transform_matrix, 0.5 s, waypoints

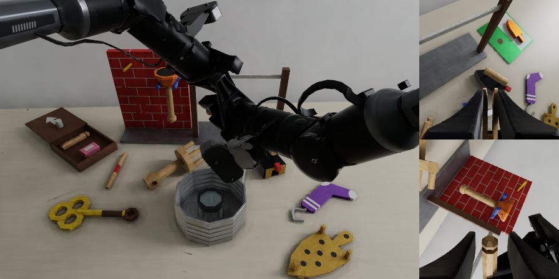R 427 -20 182, 77 59 -24, -5 43 90, 32. L 470 -44 205, 31 -61 -73, -66 -69 30, 14. Camera 5 -20 452, 78 1 -62, 0 -100 -2
right matrix: -0.633 -0.045 0.773 0.427 0.686 0.431 0.587 -0.020 -0.359 0.901 -0.242 0.182; gripper: 0.032
left matrix: 0.689 -0.657 0.306 0.470 -0.392 -0.692 -0.606 -0.044 0.610 0.297 -0.734 0.205; gripper: 0.014

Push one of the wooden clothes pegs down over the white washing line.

right matrix: -0.632 -0.041 0.774 0.427 0.687 0.432 0.584 -0.020 -0.358 0.901 -0.246 0.181; gripper: 0.000
left gripper: 0.000
